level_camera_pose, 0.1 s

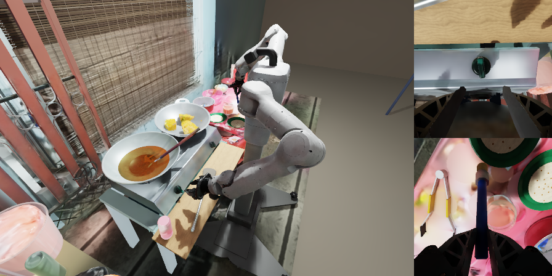R 260 717 1492, -1 98 21, -96 5 -27, 15. L -86 774 576, -72 58 38, -47 -1 -88, 56. Camera 1103, 0 62 78, 100 0 0
R565679623499598521404505473015 L478694394428558538453499412056

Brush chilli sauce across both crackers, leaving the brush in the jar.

R567683609496599513406501467000
